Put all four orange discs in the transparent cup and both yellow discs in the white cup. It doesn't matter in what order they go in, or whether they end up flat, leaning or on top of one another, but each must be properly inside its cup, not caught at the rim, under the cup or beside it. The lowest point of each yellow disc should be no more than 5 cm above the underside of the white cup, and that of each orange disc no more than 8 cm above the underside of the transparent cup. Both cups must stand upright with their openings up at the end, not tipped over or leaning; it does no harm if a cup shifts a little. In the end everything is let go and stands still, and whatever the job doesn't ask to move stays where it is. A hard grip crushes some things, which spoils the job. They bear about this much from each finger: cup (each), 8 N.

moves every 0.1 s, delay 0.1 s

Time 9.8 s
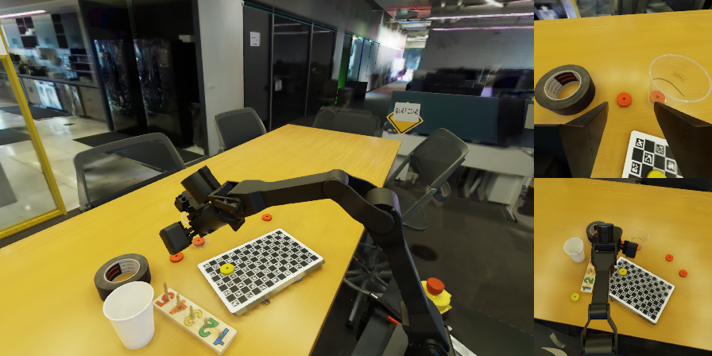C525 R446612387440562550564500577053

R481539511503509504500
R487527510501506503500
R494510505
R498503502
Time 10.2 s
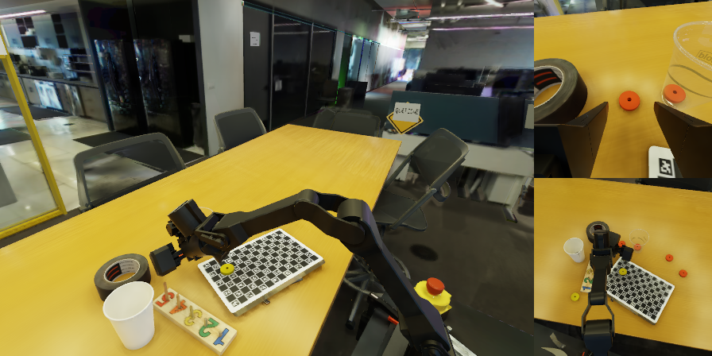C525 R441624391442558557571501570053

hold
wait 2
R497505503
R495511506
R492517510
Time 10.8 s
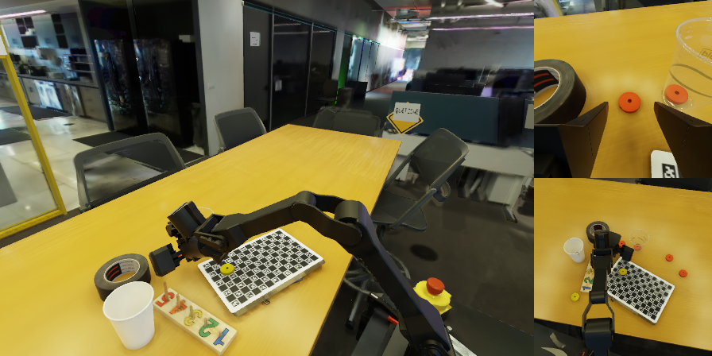C525 R440626392443558558572502570053

R490521512500500499500
R490519510
R492515507
R495509505
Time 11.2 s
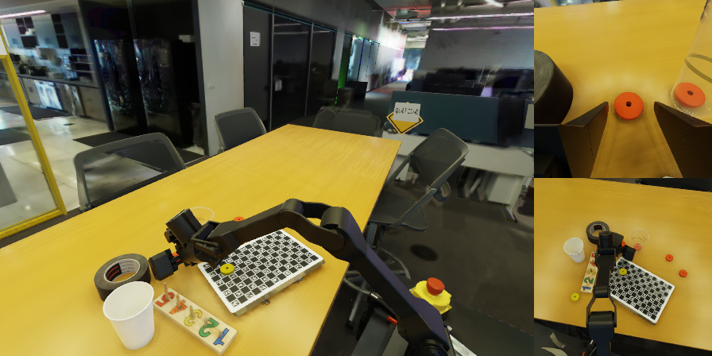C525 R437634396443559558572501570053

R496505503
R498503502500500500469
R499501501500500500469
R499500500500500500483
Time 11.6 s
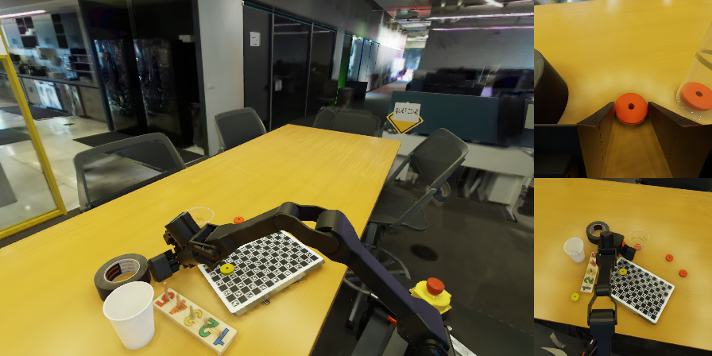C525 R435635397443559558572501570033

R499500500500500500490
R500500501500500500490
R500500500500500500490
hold
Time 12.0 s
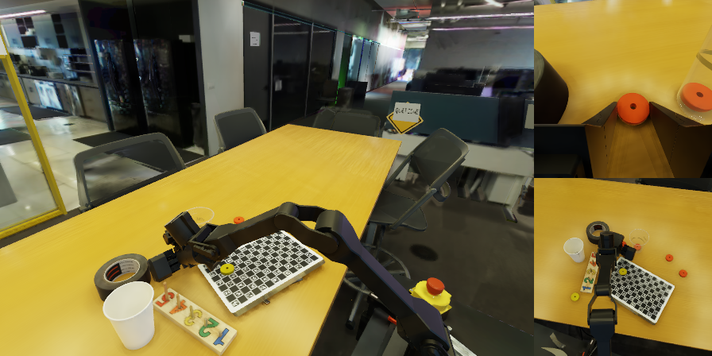C525 R435635397443559558572501570033

R504493496
R508485492500499500490
R515468487499495498490
R520456483498491497490
R526446486497488495490
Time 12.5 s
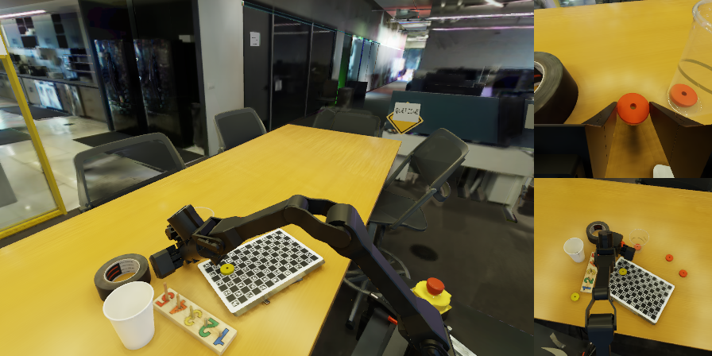C525 R441624392441561553567500574033

R529441491496486493490
R526450508496489493490
R520460523496493495490
R511480541497497495490
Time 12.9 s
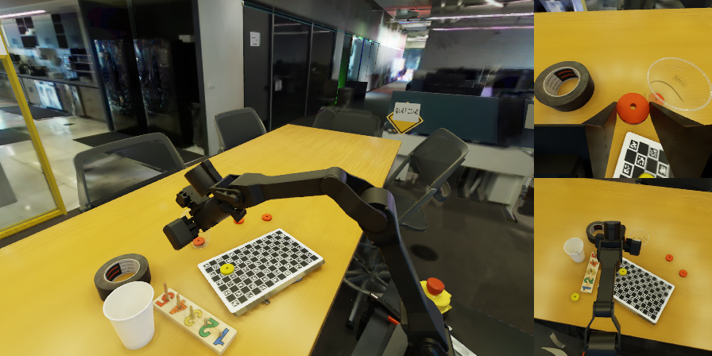C525 R450604394439568541556500583033

R505493549497498495490
R500503541498500497490
R499505529
R497503512
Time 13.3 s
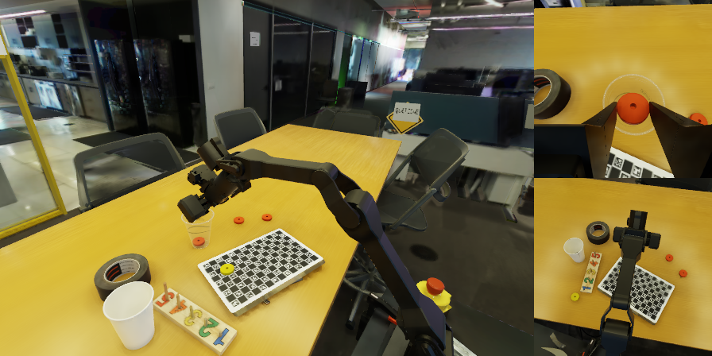C525 R451604411443572538556500583033

R499500504
hold
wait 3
R496507502499500500490
R492515504
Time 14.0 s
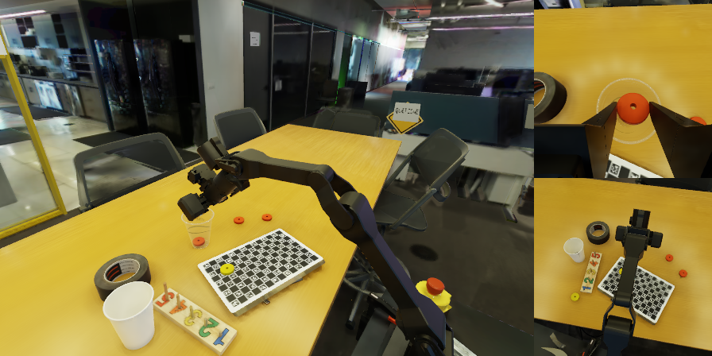C525 R451605412442572538555500583033

R490519506
R489519507
R492514505500500500514
R495509503500500499511
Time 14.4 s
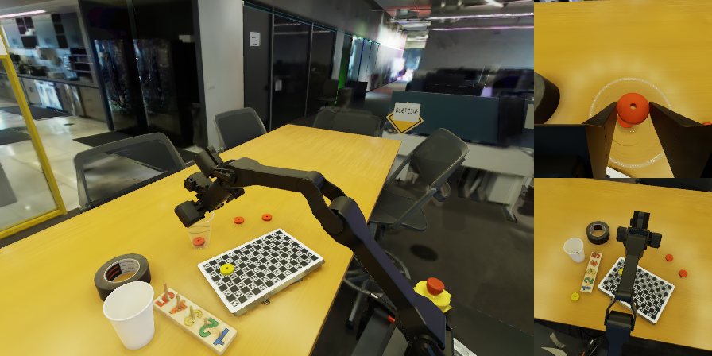C525 R447613414443573537555501583035

R498504501500500500507
hold
hold
hold
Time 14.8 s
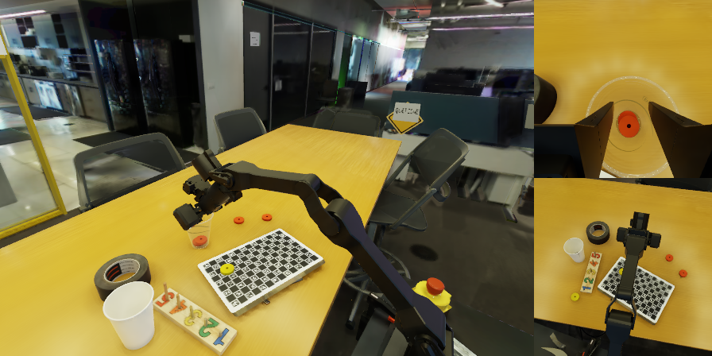C525 R446614414443573537555501583040

hold
R504492497
R509484494
R524476499500502498512
R536473506499504498512
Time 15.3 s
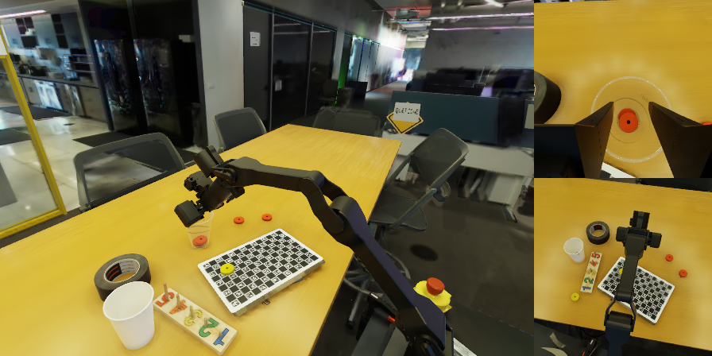C525 R450608413443573537555501583048

R550483522498508497500
R557494535497512496500
R555514543496513496500
R549525546496513496500
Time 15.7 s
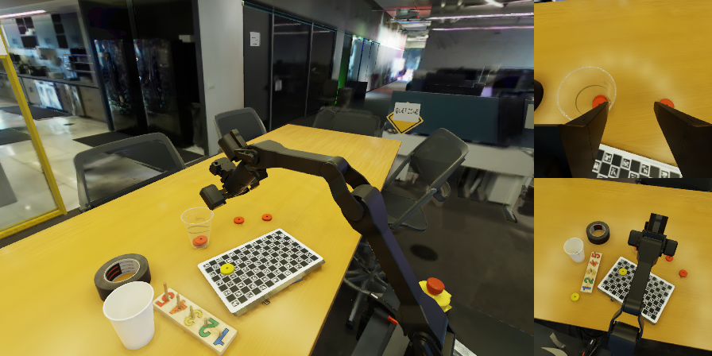C525 R472604426453577542567500574053

R532538541497510497500
R519545536497507497500
R505538522498504498500
R499527513
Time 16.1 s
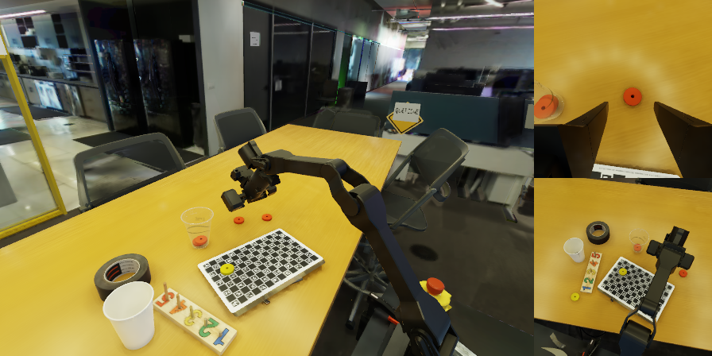C525 R481621440461581544575500566053

R497511506
R499503502
hold
hold
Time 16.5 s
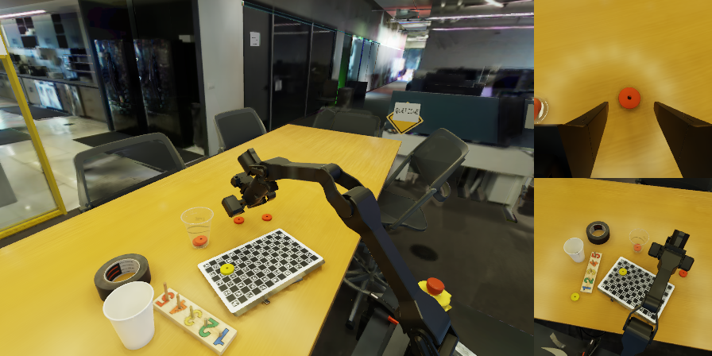C525 R480623441461581544575500566053

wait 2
R499506503
R497512504
R495520507
R494525508
R494522507
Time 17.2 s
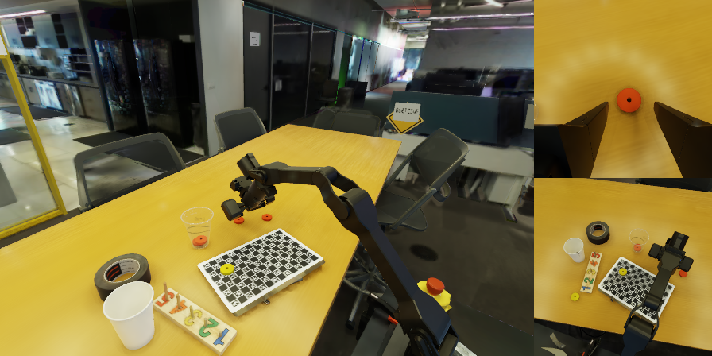C525 R479630443461581544575500566053

R495517506
R496509504
R498506503
R499503501500500500469
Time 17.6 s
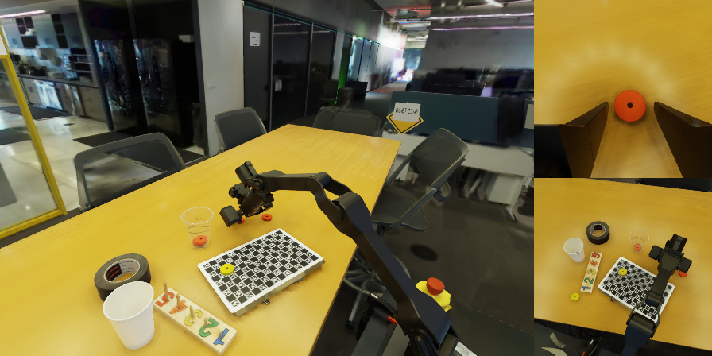C525 R477635445461581544575500566053

R499502501500500500469
R499500500500500500483
R500501500500500500490
R500501500500499500490
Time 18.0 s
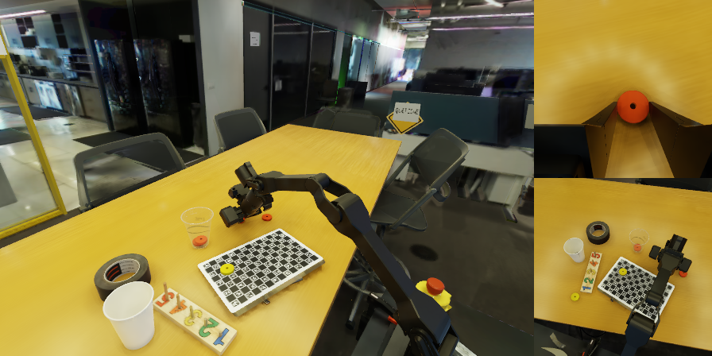C525 R477636445461581544575500566032

R500500500500499500490
R501493497
R504486495
R506473490
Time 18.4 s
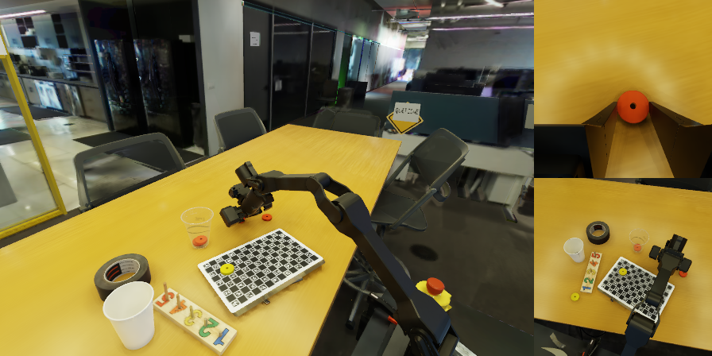C525 R478633444461581544575500566032

R506463486501499501490
R500453477502497502490
R494448471503495502490
R482453465503493503490
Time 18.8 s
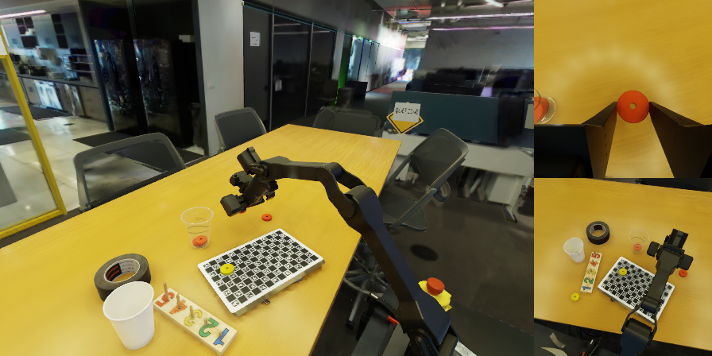C525 R478616436458579544573500569032

R473458462503491503490
R463468460502490503490
R457475460502489503490
R457488465502490502490
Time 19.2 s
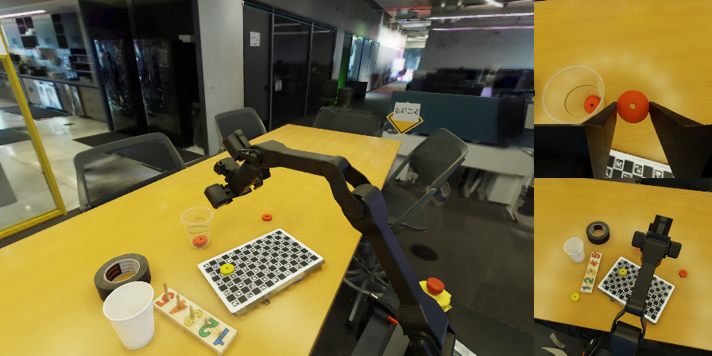C525 R464602420449576541563501578032

R460499470502491502490
R473507481501494501490
R484512490500497501490
R494507498
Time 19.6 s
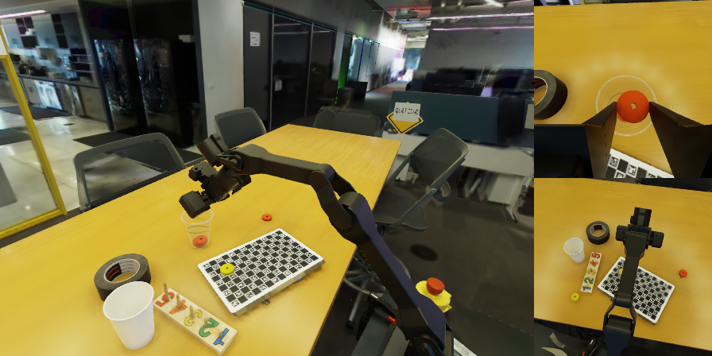C525 R452604411444574537555500583032

R498503499
hold
hold
R494505503501499501490
R489511507502499502490
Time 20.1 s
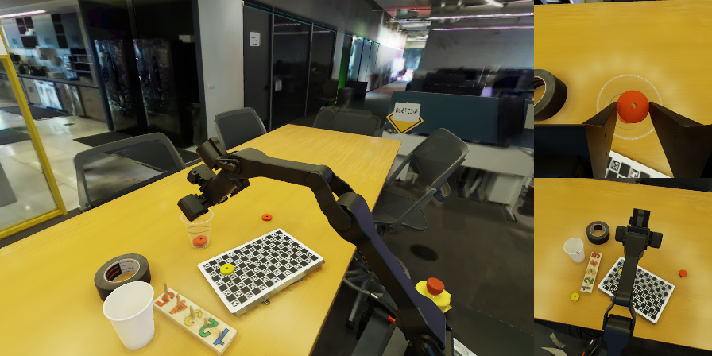C525 R451605411443574537555501583032

R486518508502500502490
R487519508
R491515506501500501514
R495510504501499501511
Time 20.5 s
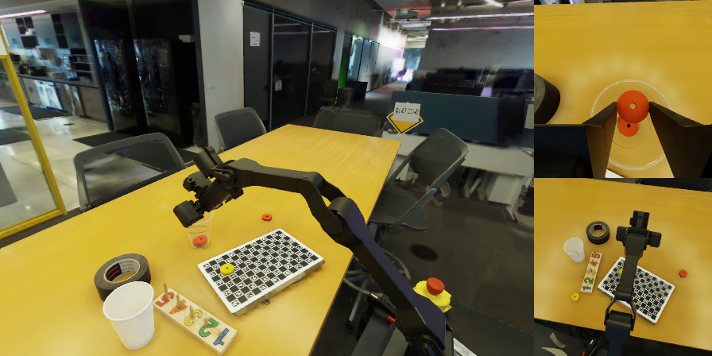C525 R446612414442572538555500584035

R498505502500500500507
hold
hold
hold
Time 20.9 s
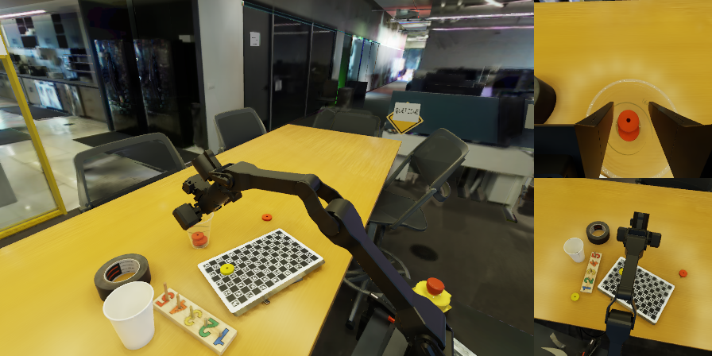C525 R446613415442572538555500584040

hold
R503495498
R507487496
R520480496499501499512
R530476499499502498512
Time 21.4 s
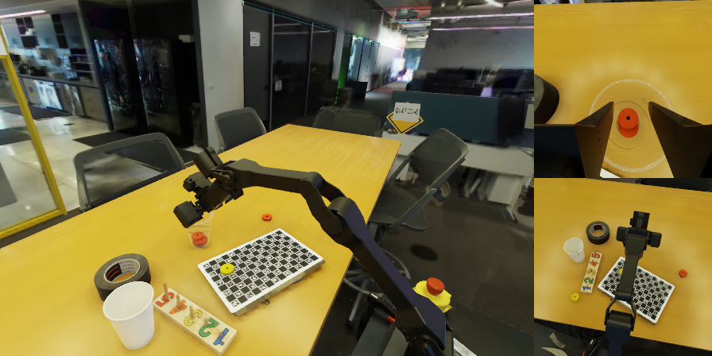C525 R449609413442572538555500583048

R545483510497506496500
R554490520496509495500
R557501528495511493500
R556509531494512493500
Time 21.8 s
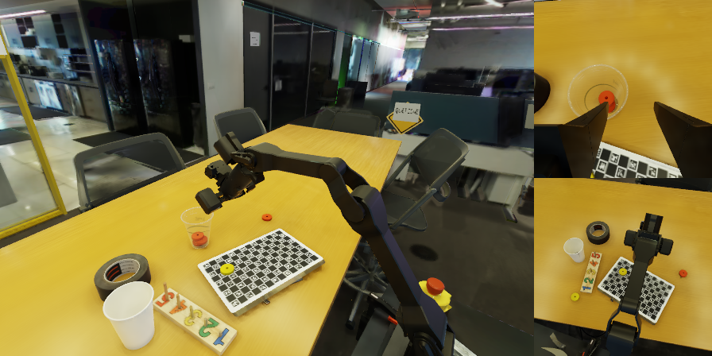C525 R469604421451578540564500577053

R553515533493512493500
R551519534493512493500
R550522536493512494500
R548524536493512494500
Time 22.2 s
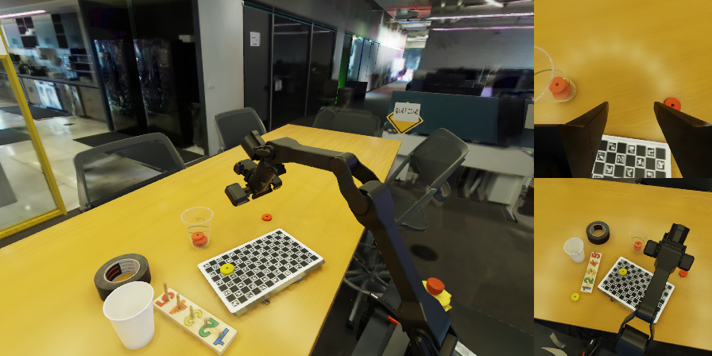C525 R489611434466585540576500565053

R540526532495511496500
R534525529496509497500
R521522520497506498500
R511517513498503499500
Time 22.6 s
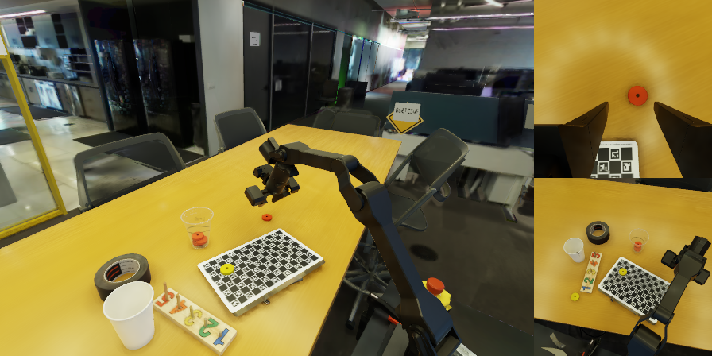C525 R504621446475589537584500555053

R504508506
R501502502
hold
hold
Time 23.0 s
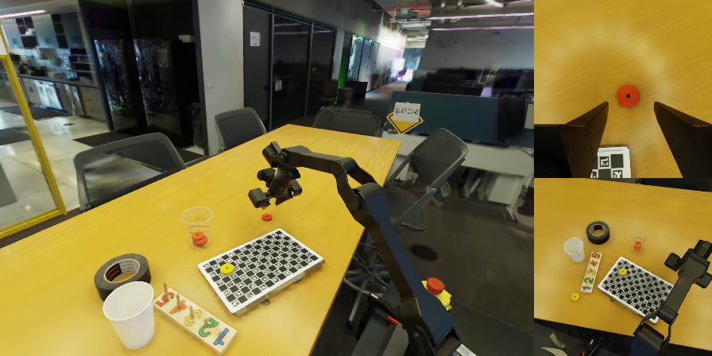C525 R504623447476590537584500554053

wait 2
R498506502
R497513503
R497521505
R496526506
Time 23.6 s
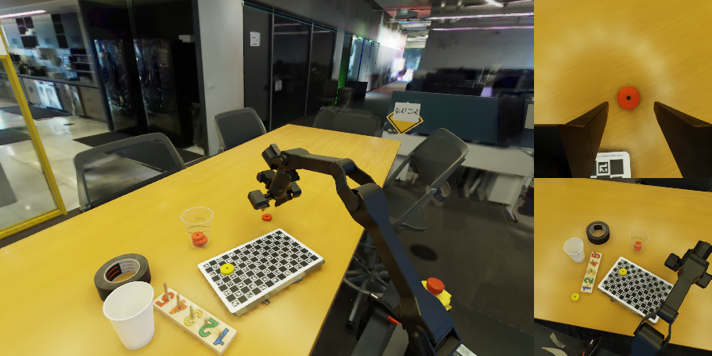C525 R504627448476590537584500554053

R496523506
R497518504
R498511503
R499508502
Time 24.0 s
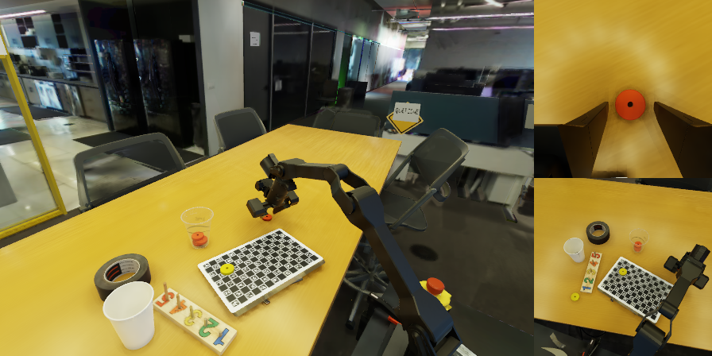C525 R502635450476590537584500554053

R499504501500500499469
R500502500500500499469
R500500500500500500483
R501501500500500500490
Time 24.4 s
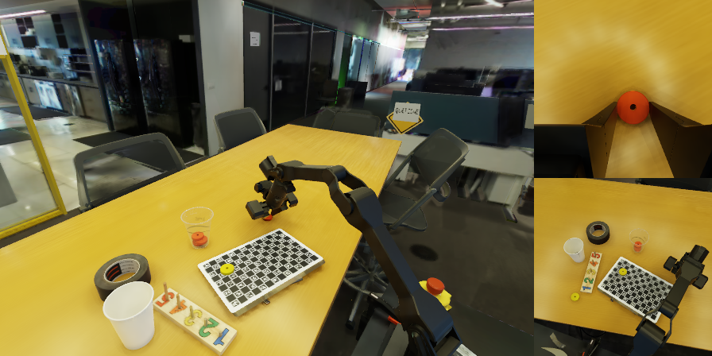C525 R502636450476590537584500554032

R501501500500501500490
R501501500500501500490
hold
R500493498
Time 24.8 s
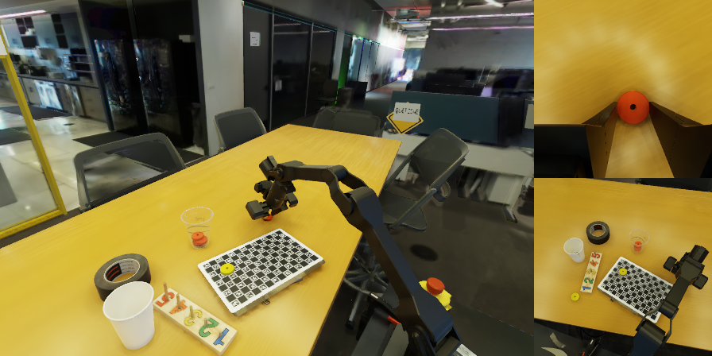C525 R502636450476590537584500554032

R500486495
R489476487501497501490
R479469481503494502490
R466465473504491503490
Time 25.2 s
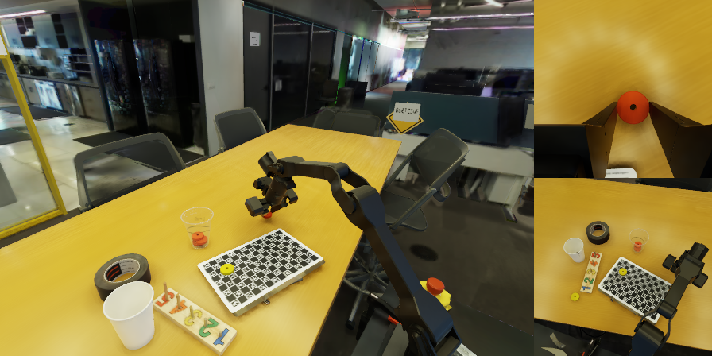C525 R499628446474589538582500557032

R461463470505490504490
R456464467506489506490
R455464467507489507490
R454466466507489507490
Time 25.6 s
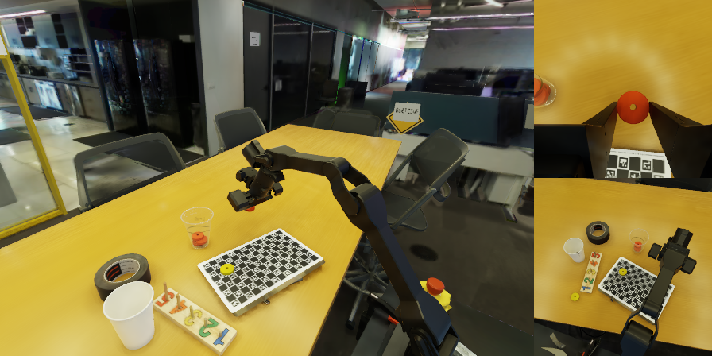C525 R482614433462584540573500568032

R453467466507489507490
R451471465506489507490
R451474465506489507490
R456483469505490506490
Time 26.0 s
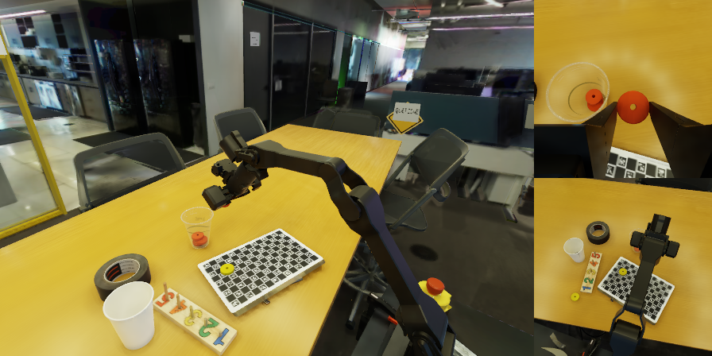C525 R463602419449576540562500579032

R462492474504492505490
R476504483501495503490
R488511491
R496508498
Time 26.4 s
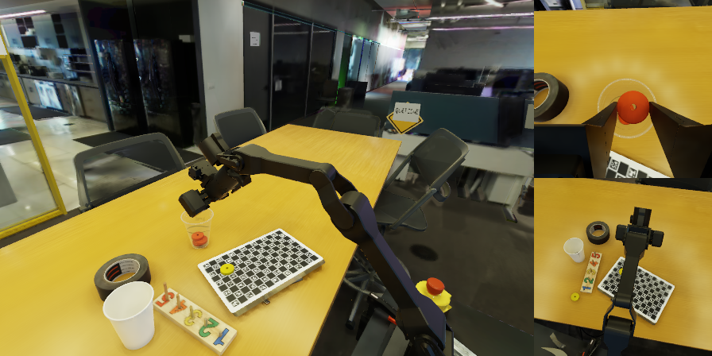C525 R452603411442573537555500584032

R498502499
hold
hold
hold
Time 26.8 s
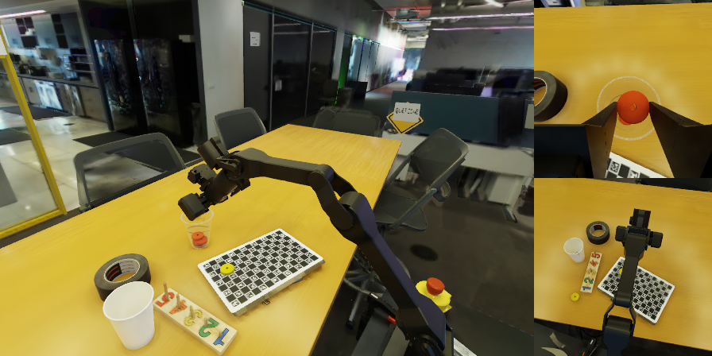C525 R452604411443573537555501584032

R494505503
R488514506501500501490
R486519507
R487521508
R491516506501499500514
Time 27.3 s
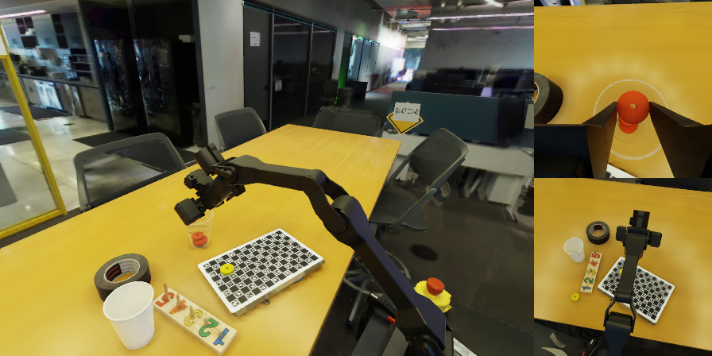C525 R447611414442572538555501584032

R494510504501500500511
R497505501500500500507
R499502500
hold
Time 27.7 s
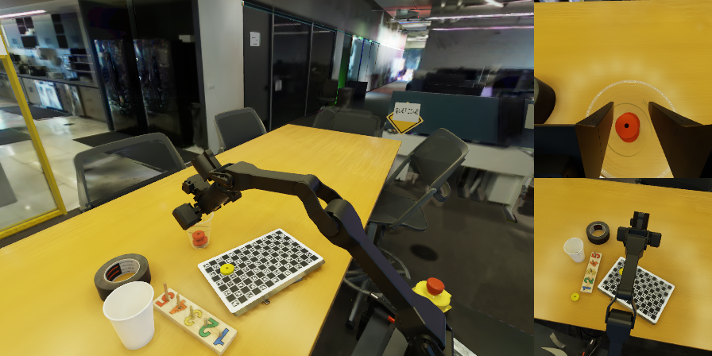C525 R446613415442572538555500584040

hold
R503493497
R508486494
R518477486498499497512
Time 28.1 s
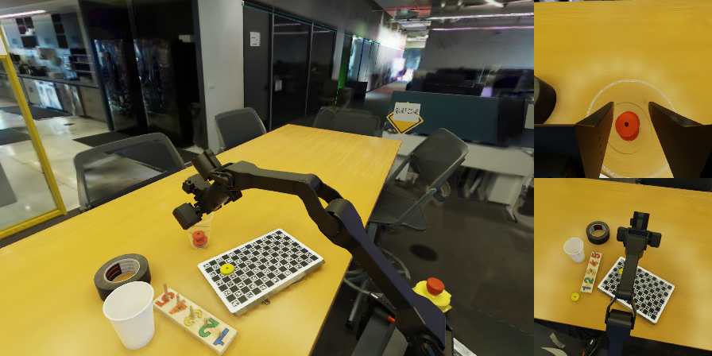C525 R447611414442572538555500584040

R526474479496499494512
R536483466492498488505
R543495455490497484500
R544513450489496482500
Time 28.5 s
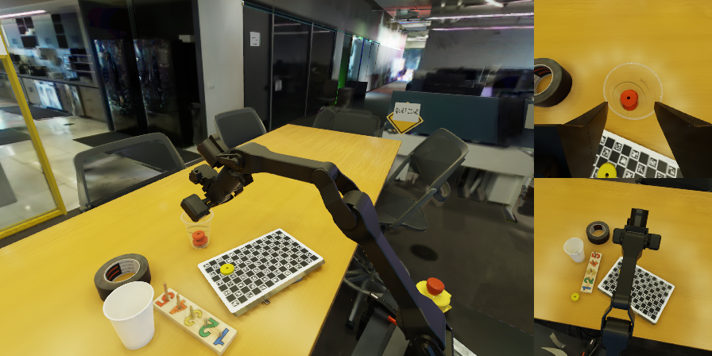C525 R461603401453583530553500585054

R542526451489496481500
R535534458490496483500
R528536464492496486500
R516531478495497491500
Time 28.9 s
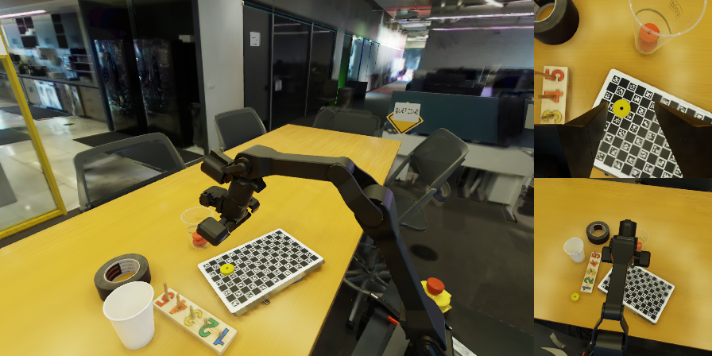C525 R477615383472595515548500588054

R508524488498498495500
R502511496
R501504499
hold
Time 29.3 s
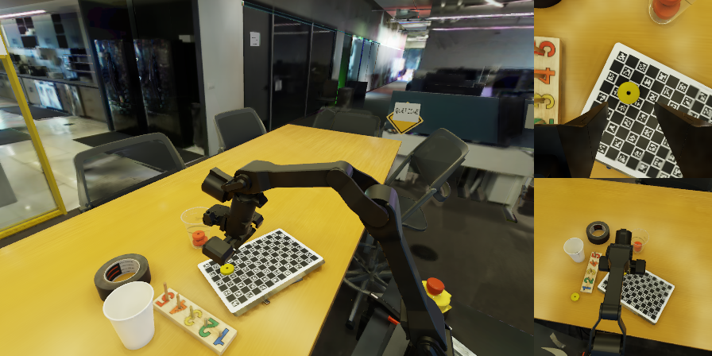C525 R479621380476596513546500589054

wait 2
R499506500
R497512501
R496521502
R496527503
